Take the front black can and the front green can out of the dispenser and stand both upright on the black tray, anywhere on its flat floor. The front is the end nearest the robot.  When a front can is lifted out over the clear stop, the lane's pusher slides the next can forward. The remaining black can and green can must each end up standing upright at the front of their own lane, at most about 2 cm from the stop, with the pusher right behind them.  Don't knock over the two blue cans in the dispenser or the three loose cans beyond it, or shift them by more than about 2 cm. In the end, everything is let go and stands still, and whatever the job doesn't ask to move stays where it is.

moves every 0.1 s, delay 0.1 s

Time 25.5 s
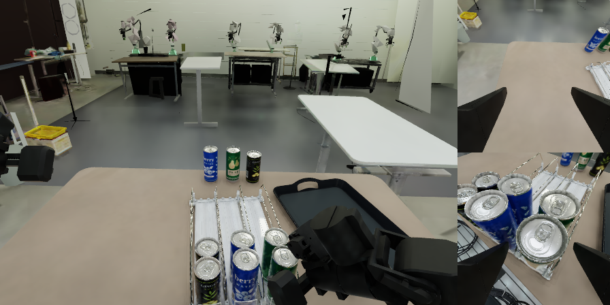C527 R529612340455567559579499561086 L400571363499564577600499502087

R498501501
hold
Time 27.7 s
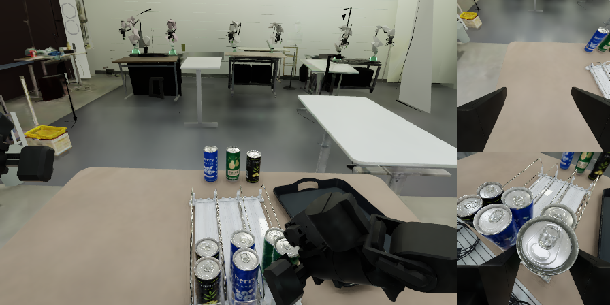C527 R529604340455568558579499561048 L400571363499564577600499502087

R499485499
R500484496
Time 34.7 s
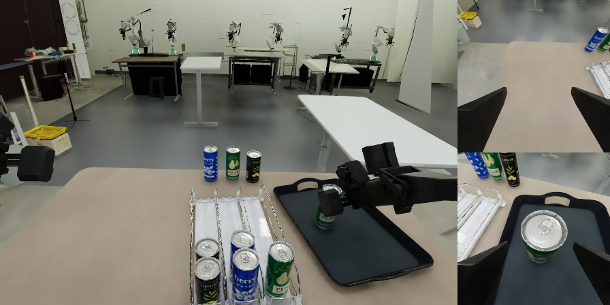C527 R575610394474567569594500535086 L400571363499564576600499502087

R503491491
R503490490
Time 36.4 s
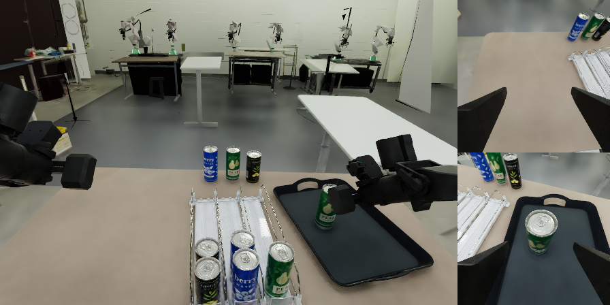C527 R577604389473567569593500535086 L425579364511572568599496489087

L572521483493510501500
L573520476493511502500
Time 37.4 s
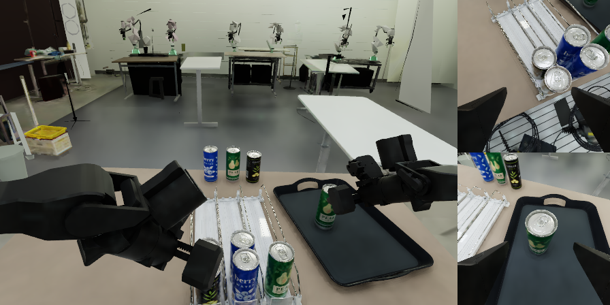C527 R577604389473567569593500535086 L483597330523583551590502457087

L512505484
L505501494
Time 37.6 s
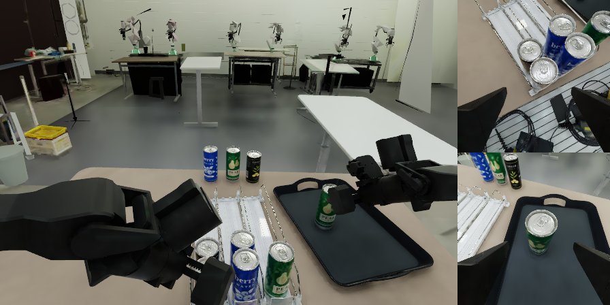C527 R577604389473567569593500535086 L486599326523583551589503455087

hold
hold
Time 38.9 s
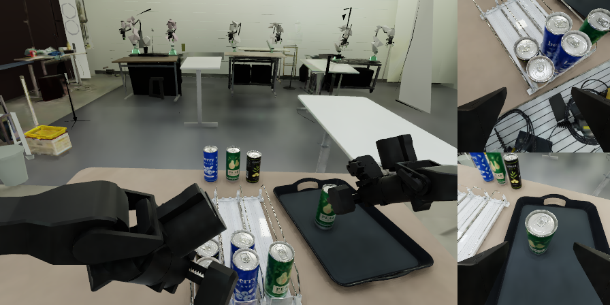C527 R577604389473567569593500535086 L487599326523583551590503455087

L519550533497499501500
L515545528
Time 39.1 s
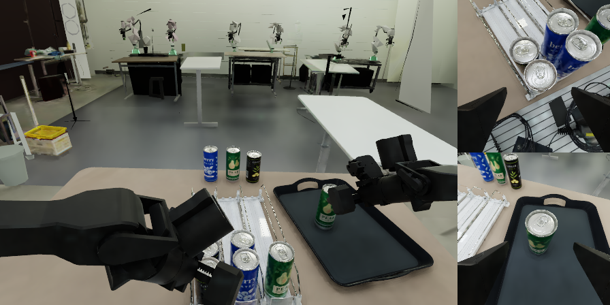C527 R577604389473567569593500536086 L490606331522584550590502456087

L507522513
L502504502
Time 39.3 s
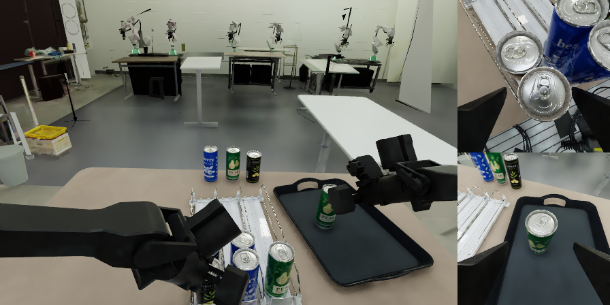C527 R577604389473567569593500536086 L492615337521585549590502457087

hold
hold
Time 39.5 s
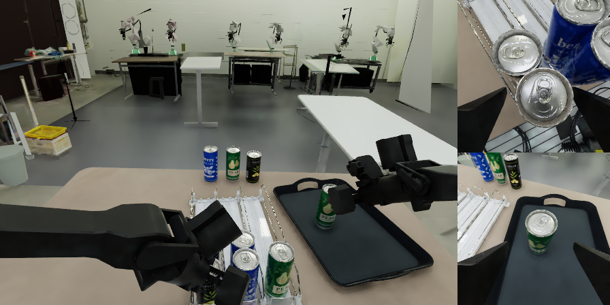C527 R577604389473567569593500536086 L492615336522585549590502456087

hold
L500500500500500501460
L500500500500500501460
L500499500500500500460
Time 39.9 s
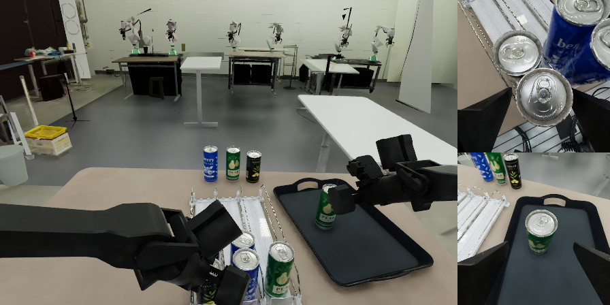C527 R577604389473567569593500536086 L492615336521585549590503456052

L500501500500500500460
L500500500499500500460
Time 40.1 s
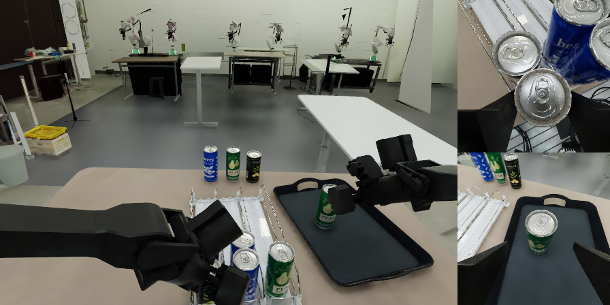C527 R577604389473567569593500536086 L492615336521585549590503456049

L499500500500500500460
L500500500500500500460
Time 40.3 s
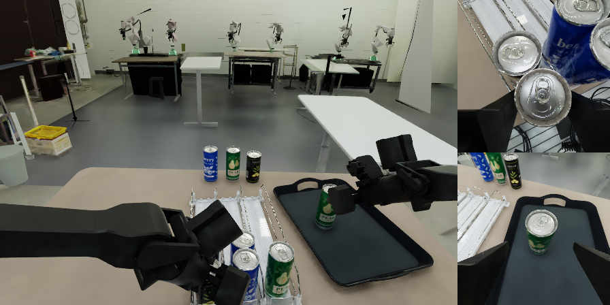C527 R577604389473567569593500536086 L492615336521585549590503456049

L500495500
L501488500
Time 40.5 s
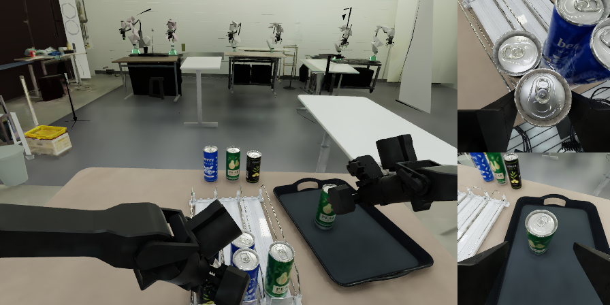C527 R577604389473567569593500536086 L492615336521585548590503456049

L500484500
L500482501
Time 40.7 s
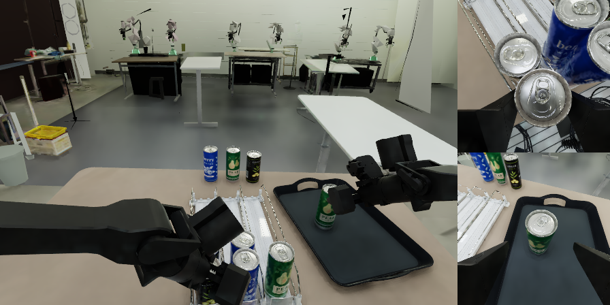C527 R577604389473567569593500536086 L492612336520585548590503456049

L500482501
L500483500
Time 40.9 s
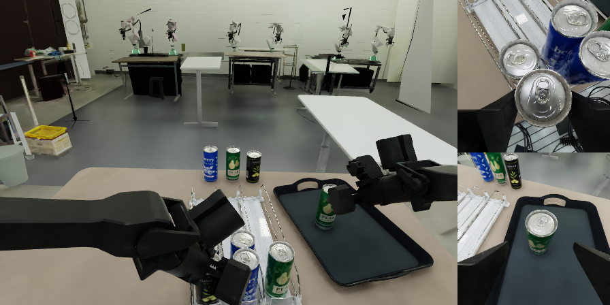C527 R577604389473567569593500536086 L492610336521585548590503456049

L500483500
L501486500
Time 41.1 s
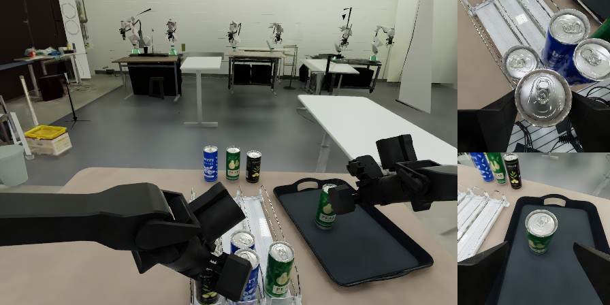C527 R577604389473567569593500536086 L492606336521585548590503456049

L501486498
L500486496
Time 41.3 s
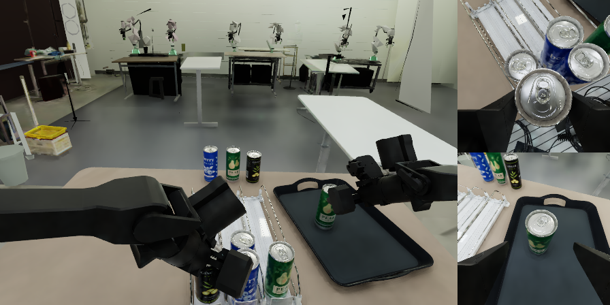C527 R577604389473567569593500536086 L493604336521585548590503456049

L500487497
L501489494
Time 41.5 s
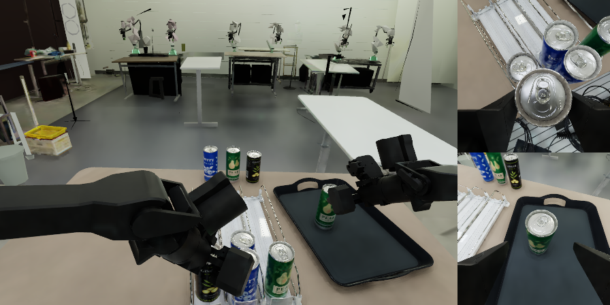C527 R577604389473567569593500536086 L493602335521585548589503455049

L501490490
L501490488
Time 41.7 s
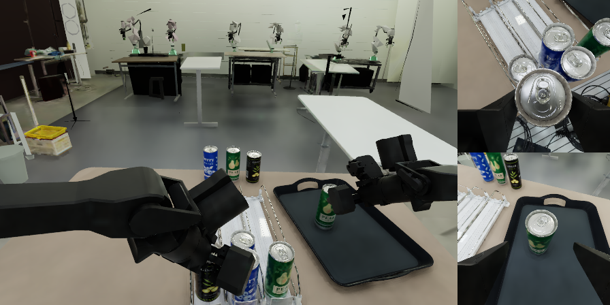C527 R577604389473567569593500536086 L493600333521585548590503456049

L501489489
L500489489
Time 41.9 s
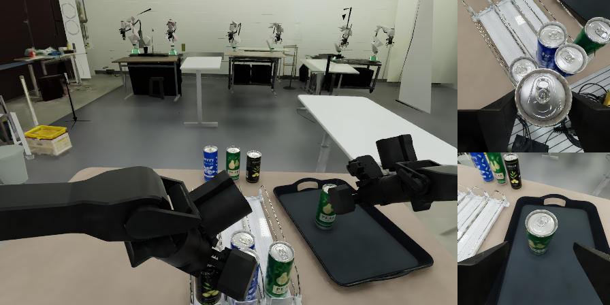C527 R577604389473567569593500536086 L494599330521585548589503455049

L500489489
L501489489
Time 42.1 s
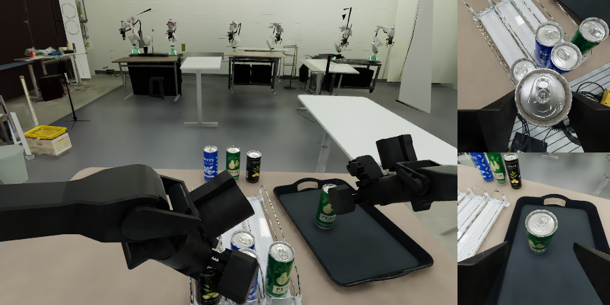C527 R577604389473567569593500536086 L494597328521585548589503455049

L501490489
L500493495
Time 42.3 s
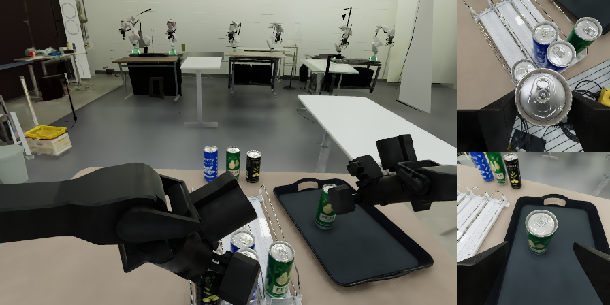C527 R577604389473567569593500536086 L494595326521585548590503456049

L500497499
hold
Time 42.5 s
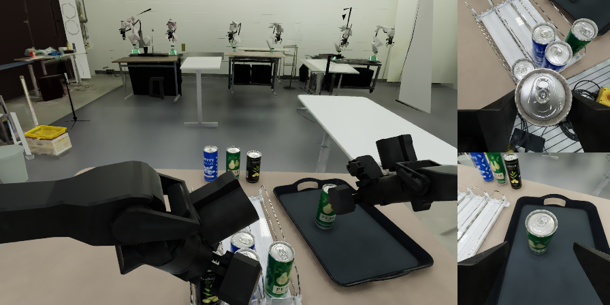C527 R577604389473567569593500536086 L494594325521585549590503456049

hold
hold
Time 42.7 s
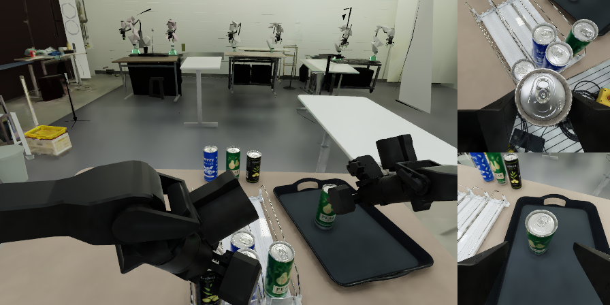C527 R577604389473567569593500536086 L494594326521585549590503456048

hold
L500499500
L501498499499504501490
L503496500498508502490
L505494500497513503490
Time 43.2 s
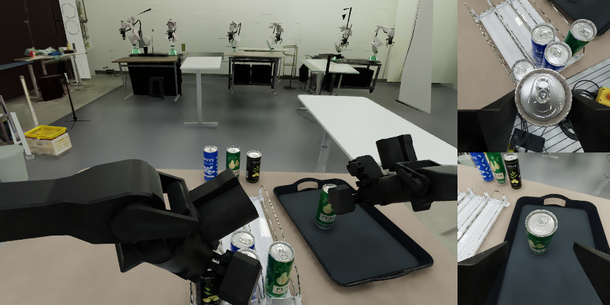C527 R577604389473567569593500536086 L495593325522586546588503452049

L506493500496516504490
L507492500496519503490
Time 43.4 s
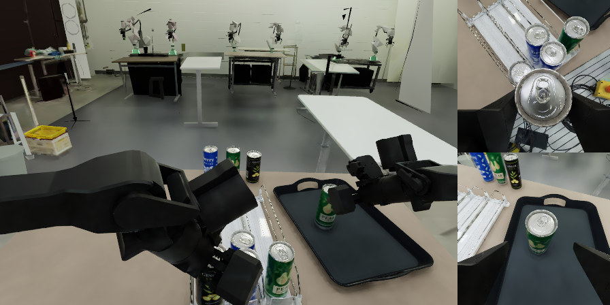C527 R577604389473567569593500536086 L495593325524587543584504445049

L507489499496522502490
L507488499497524502490
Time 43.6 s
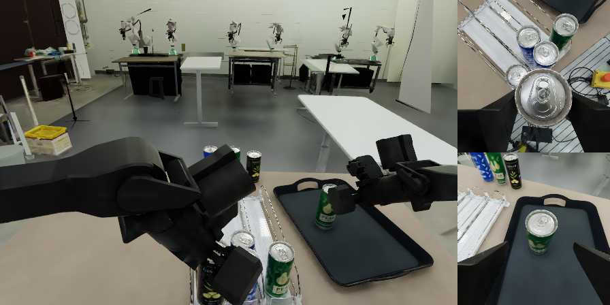C527 R577604389473567569593500536086 L497590325529589534573502431048

L507485499498526501490
L507484499498526499490
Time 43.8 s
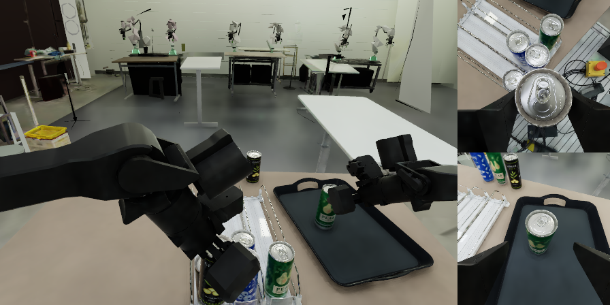C527 R577604389473567569593500536086 L498588325534590527559501420048

L506484499498526498490
L506483499500525497490
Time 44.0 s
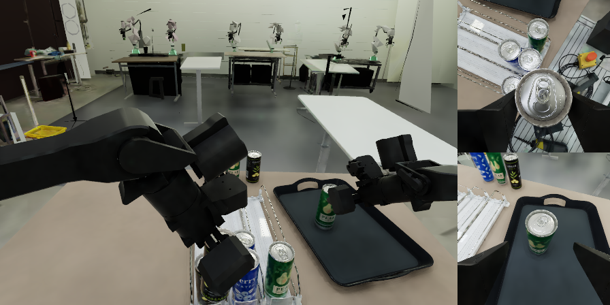C527 R577604389473567569593500536086 L500584325540590518544498410048

L505483499501524496490
L504484499502522495490
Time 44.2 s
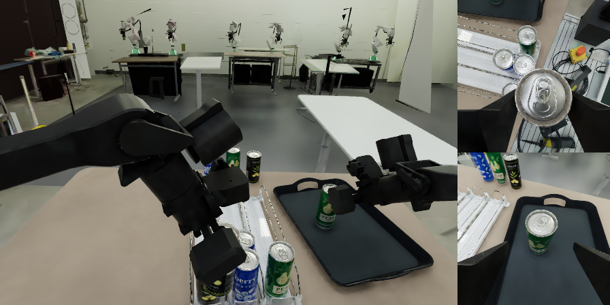C527 R577604389473567569593500536086 L501581325544589511529498404048

L503486499502519495490
L502488499502515496490
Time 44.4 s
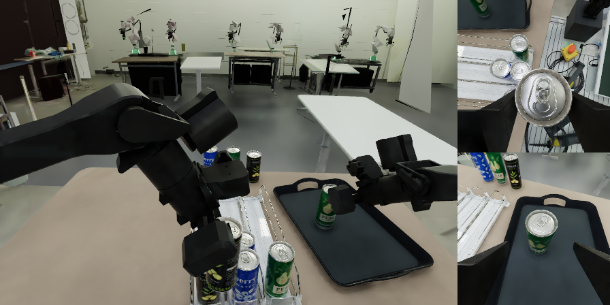C527 R577604389473567569593500536086 L502578325549587505514498401048

L501490499501511496490
L500494499500507498490
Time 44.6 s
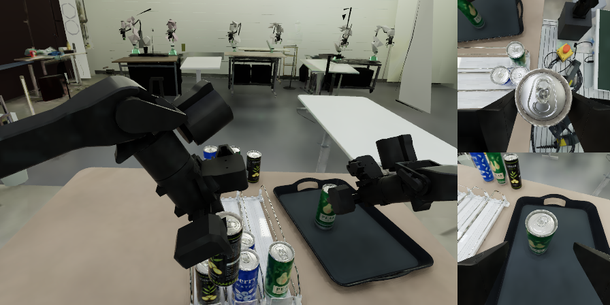C527 R577604389473567569593500536086 L502576325551586502506498400048

L501498500
hold
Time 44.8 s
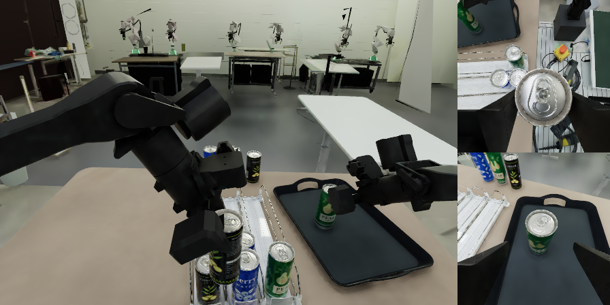C527 R577604389473567569593500536086 L502576325552585500504497400048

hold
hold
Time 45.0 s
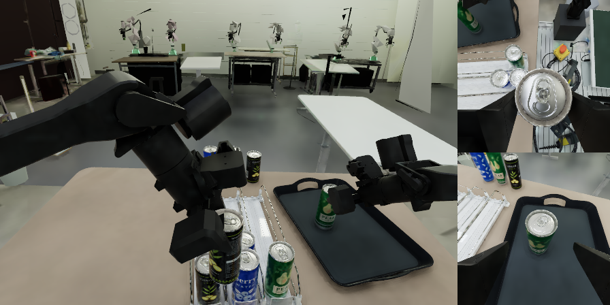C527 R577604389473567569593500536086 L502576325552585500504497400048

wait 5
R492497498501498501500
R472492489502492502500
R447485476504484503500
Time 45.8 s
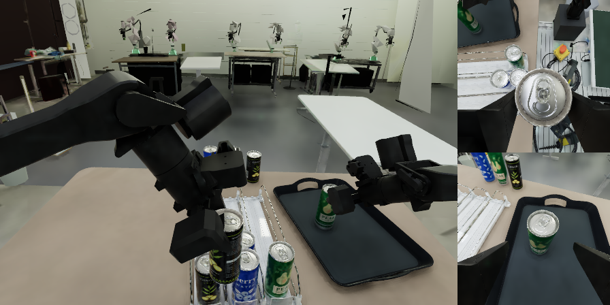C527 R575603388471566569593501538086 L502576325552585500504497400048

R426477460507477505500
R415472444508472507500
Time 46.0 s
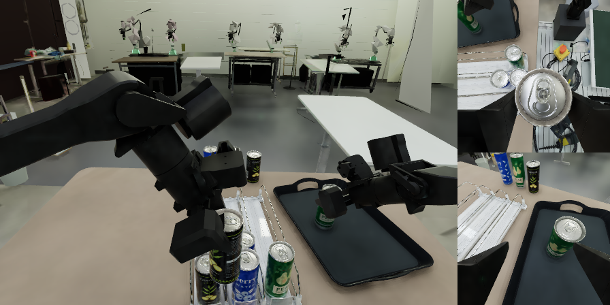C527 R563599382461563567587502549086 L502576325552585500504497400048

R414470429509468508500
R420470417508466509500
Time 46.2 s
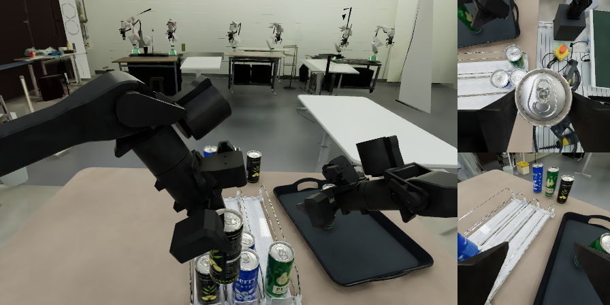C527 R541592366440555558571503570086 L502576325552585500504497400048

R430471410508467510500
R445474411507469510500
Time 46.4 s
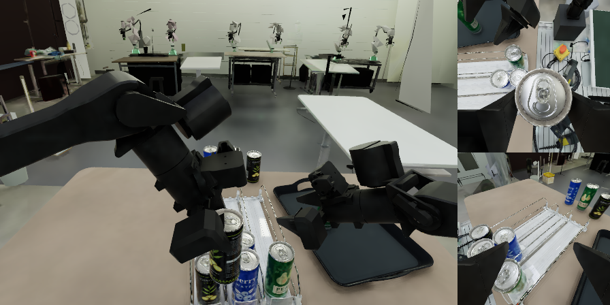C527 R530587353428549548557503582086 L502576325552585500504497400048

R461479420505473508500
R475484437503479506500
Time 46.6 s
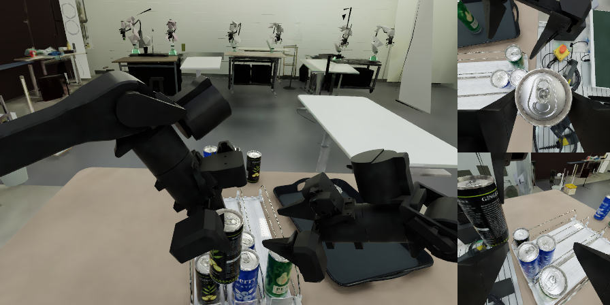C527 R518581331414541530534502594086 L502576325552585500504497400048

R487490460502488504500
R496496485501496502500
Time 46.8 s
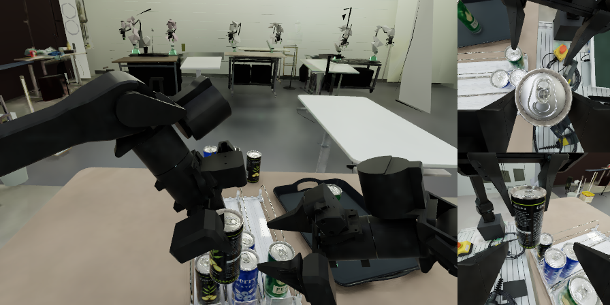C527 R515579322410538522524502597086 L502576325552585500504497400048

R500500498
hold
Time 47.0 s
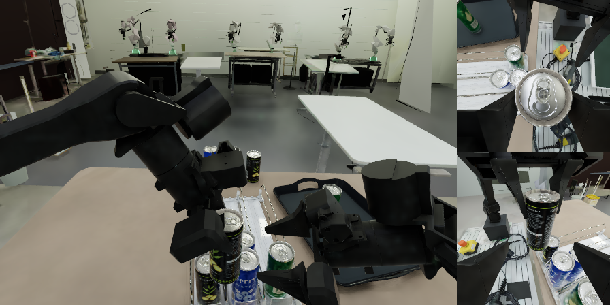C527 R515579321410537522524501597086 L502576325552585500504497400048

hold
hold
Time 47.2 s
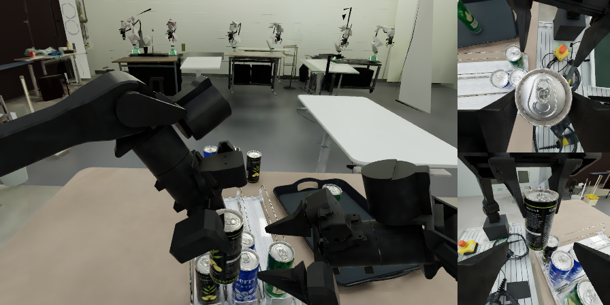C527 R515579321410537522524501597086 L502576325552585500504497400048

hold
R489503503
R465511509
R446519510
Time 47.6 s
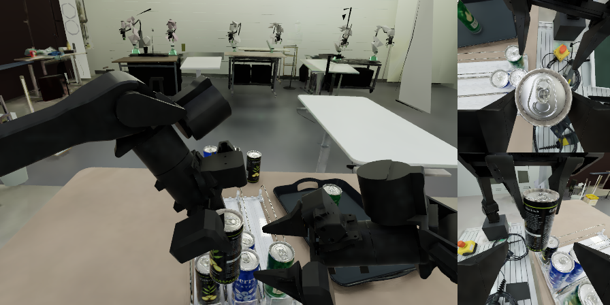C527 R512580322410537522524501597086 L502576325552585500504497400048

R453519508
R478510503
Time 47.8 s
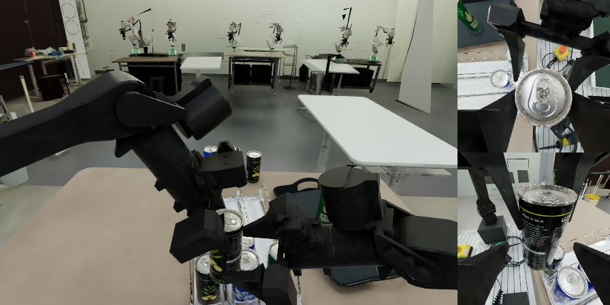C527 R499585324410537522524501597086 L502576325552585500504497400048

R495502502
hold
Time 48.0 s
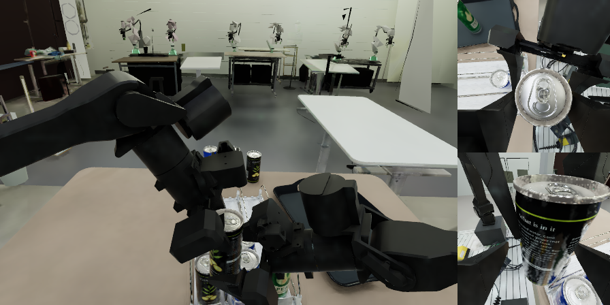C527 R498586324410537522524501597086 L502576325552585500504497400048

hold
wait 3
R500501500500500500460
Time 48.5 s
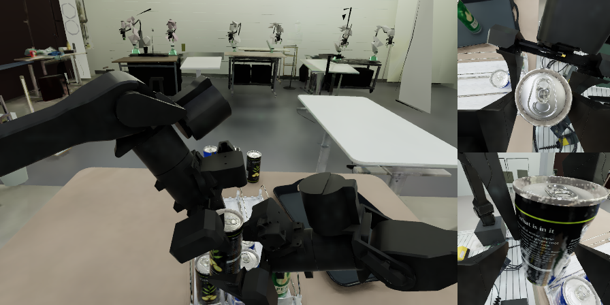C527 R497586324410537522524501597086 L502576325552585500504497400048

R500500499500499500460
R500500500500500500460
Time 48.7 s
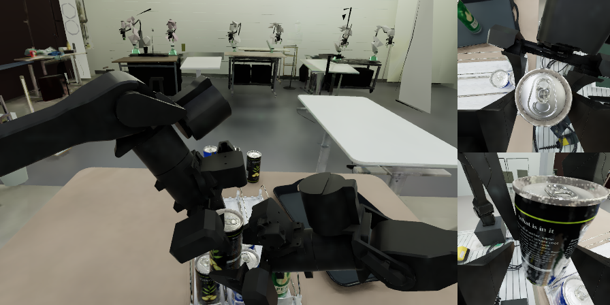C527 R498586325410537522524501597051 L502576325552585500504497400048

R500500500500500500460
R500501500500500499460
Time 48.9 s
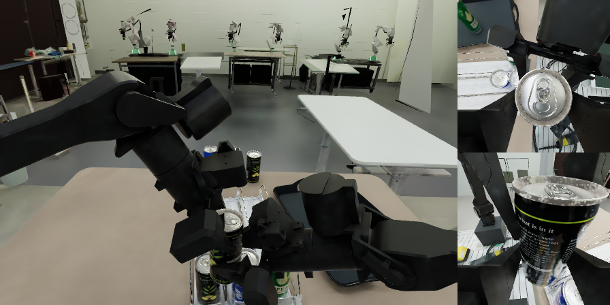C527 R497586325410537522524501597048 L502576325552585500504497400048

R500500499500500500460
R500500500500500500460
